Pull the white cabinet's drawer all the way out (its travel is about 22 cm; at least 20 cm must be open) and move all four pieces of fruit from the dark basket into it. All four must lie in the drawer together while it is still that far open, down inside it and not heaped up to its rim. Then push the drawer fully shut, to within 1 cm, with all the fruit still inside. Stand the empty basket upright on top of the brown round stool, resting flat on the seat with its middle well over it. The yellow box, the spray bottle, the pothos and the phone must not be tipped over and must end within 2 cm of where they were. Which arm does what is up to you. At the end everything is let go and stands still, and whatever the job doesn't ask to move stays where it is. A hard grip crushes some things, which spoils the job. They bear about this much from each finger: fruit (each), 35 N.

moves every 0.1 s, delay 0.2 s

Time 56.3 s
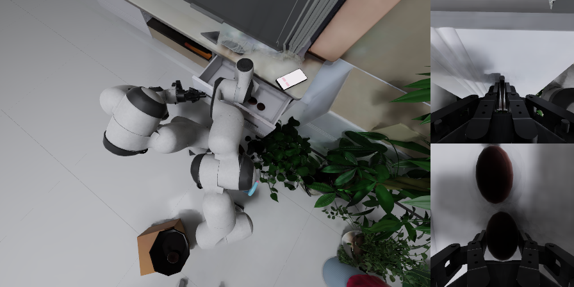C577 R547698378515597521445526421043e508615252 L487682369600503507502400503007e443593285

L502501495
L502501495
L502501495
L502501495
L502501495
L502501495
R500501499500500501513 L502501495
R500502499500500501513 L502501495
R498490496500500501510 L502501495
R496478493 L502501495
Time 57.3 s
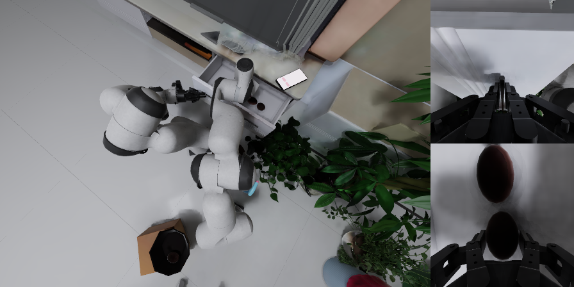C577 R547697379515597521445526421050e508614251 L487682369600503507502400503007e443593285

R493460488 L502501495
R490446482 L502501495
R487428473498498500500 L502501495
R485417466498498499500 L502501495
R485411458498496499500 L502501495
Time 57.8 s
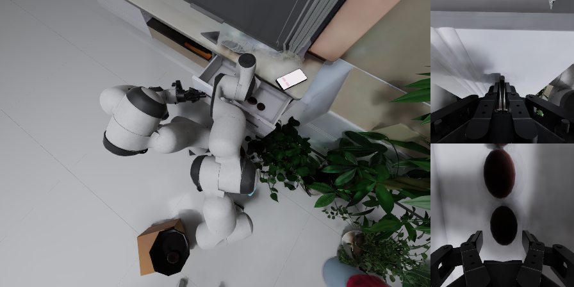C577 R545688378513596523444527421056e509611248 L487682369600503507502400503007e443593285

R484410453498496499500 L502501495
R484415444498494499500 L502501495
R483421438498492499500 L502501495
R481433427498488500500 L502501495
R479442418498484501500 L502501495
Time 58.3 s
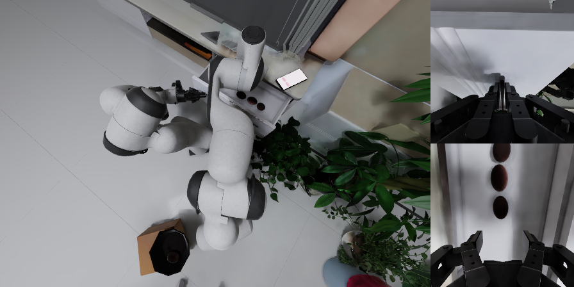C577 R539654368511596525449527418056e510599233 L487682369600503507502400503007e443593285

R477458407499479502500 L502501495
R475471399499475503500 L502501495
R470488392499470503500 L502501495
R466501389499467503500 L502501495
R463513388500464502507 L502501495
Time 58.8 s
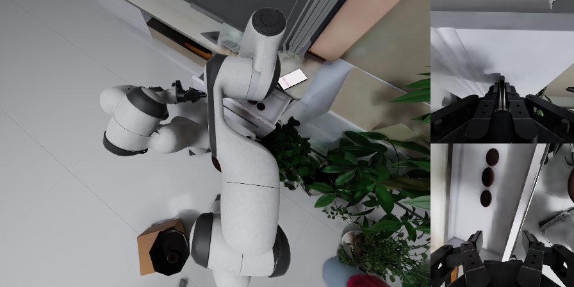C577 R531631343502596528468527409056e516588207 L487682369600503507502400503007e443593285

R461520389500462501507 L502501495
R460527391501460501505 L502501495
R459530393501459501500 L502501495
R459533396502459500500 L502501495
R459535398502458500500 L502501495
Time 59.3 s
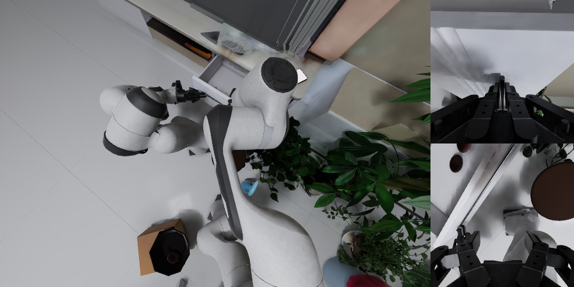C577 R517631309485596525510526404063e530588175 L487682369600503507502400503007e443593285

R458536401502457500500 L502501495
R458537403502457500500 L502501495
R456537406502456500500 L502501495
R455536408502455500500 L502501495
R452535410501454501500 L502501495
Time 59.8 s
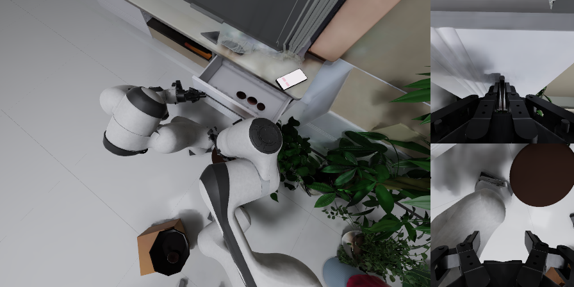C577 R501640275472595514557528422063e546602153 L487682369600503507502400503007e443593285

R450533411500453501500 L502501495
R449532412499453502500 L502501495
R449531413499452501500 L502501495
R451530414499452501500 L502501495
R452530414499452500500 L502501495
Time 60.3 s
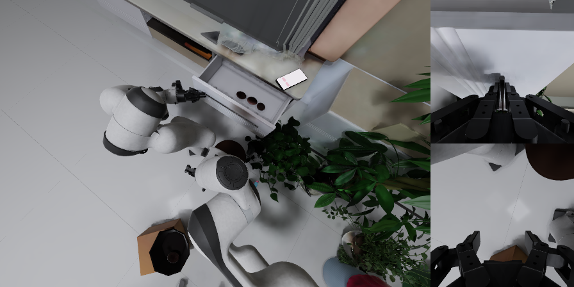C577 R481650244468595495590529468063e563616149 L487682369600503507502400503007e443593285

R456530414498452500500 L502501495
R459531413498453499500 L502501495
R464532412498454499500 L502501495
R468533412499455499500 L502501495
R471534413499457499500 L502501495
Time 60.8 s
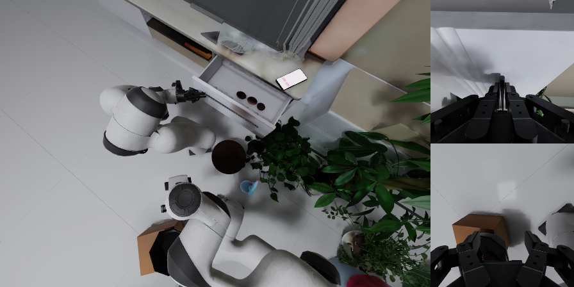C577 R462659213476594475592530525063e575620163 L487682369600503507502400503007e443593285

R473536414500458499500 L502501495
R476537414500460499500 L502501495
R479539413500461499500 L502501495
R482540414500462498500 L502501495
R484540416500464498500 L502501495
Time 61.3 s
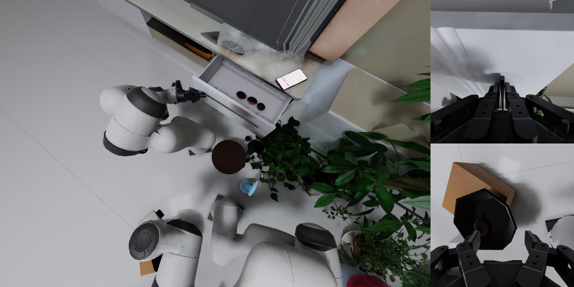C577 R451668179492593465565532569063e575614184 L487682369600503507502400503007e443593285

R487542423500467498500 L502501495
R489542429500471498500 L502501495
R493540448500479498500 L502501495
R495536463500487498500 L502501495
R497525481501493498500 L502501495
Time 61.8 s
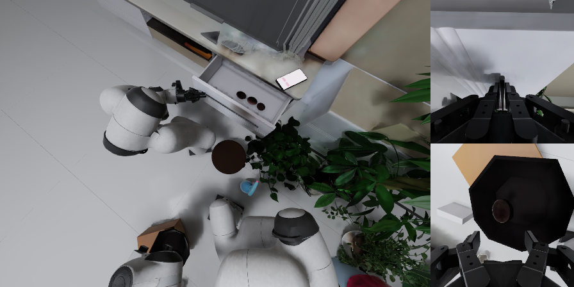C577 R447681149506593464530533589063e559600198 L487682369600503507502400503007e443593285

R498515491501497499500 L502501495
R499507496 L502501495
R499503497 L502501495
R500502497 L502501495
R501503498 L502501495
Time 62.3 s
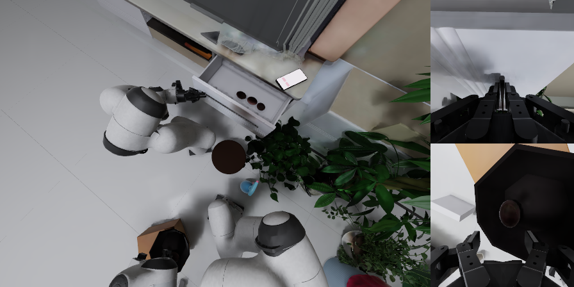C577 R446689143511593465524532592063e549594198 L487682369600503507502400503007e443593285

R501503498 L502501495
R501503499 L502501495
R501503499 L502501495
R501503500 L502501495
R501502500 L502501495
